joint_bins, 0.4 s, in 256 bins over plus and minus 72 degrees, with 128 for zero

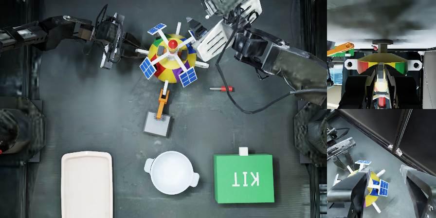R joints -24 -8 15 -36 38 45, 254 -67 281, 62 52 -59, 66 -75 3, 46. L joints 54 25 33 -98 61 144, 225 71 63, -24 -92 -32, 97 -25 -1, 8. Camera -2 2 907, 8 1 -100, 0 -100 -1

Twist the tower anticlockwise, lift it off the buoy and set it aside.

141 145 110 139 155 136 198 128 128 128 128 128 128 0
